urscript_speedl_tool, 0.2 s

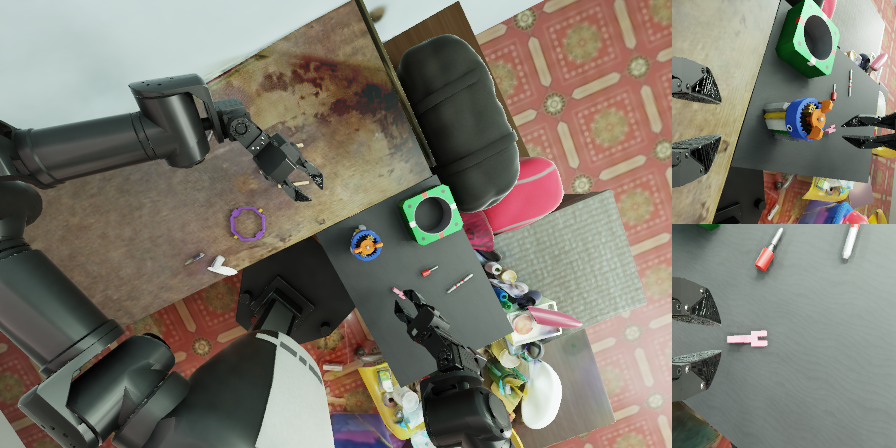R 187 759 -291, -22 96 16, -57 1 -82, 24. L -53 678 5, 50 70 -51, -71 0 -70, 31. Camera 819, 0 99 -11, 100 0 0

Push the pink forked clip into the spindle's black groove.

speedl(in_tool([0.021, 0.010, 0.007, -0.08, 0.06, -0.09]), a=5) # right
rq_move(190) # right
speedl(in_tool([0.000, 0.000, 0.000, 0.00, 0.00, 0.00]), a=5) # left
rq_move(171) # left
